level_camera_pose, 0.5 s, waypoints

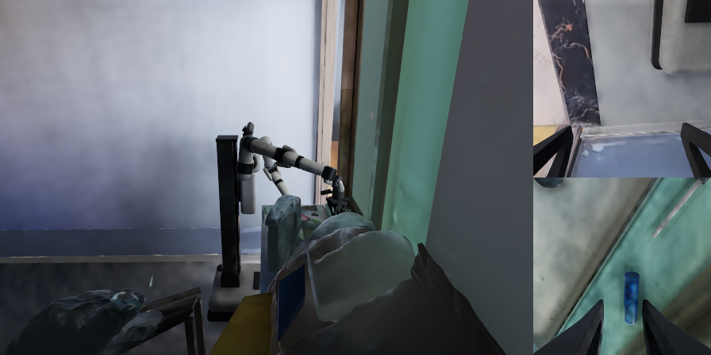R 351 782 1599, -2 100 -1, 85 2 53, 30. L 207 1236 2227, -1 100 -1, -100 -1 2, 89. Base. Camera 815, 0 34 94, 100 0 0
R588695650498600499585502553030 L552809807499600499400499502089 B500500500

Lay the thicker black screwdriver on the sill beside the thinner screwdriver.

R583691651499600500572501570024
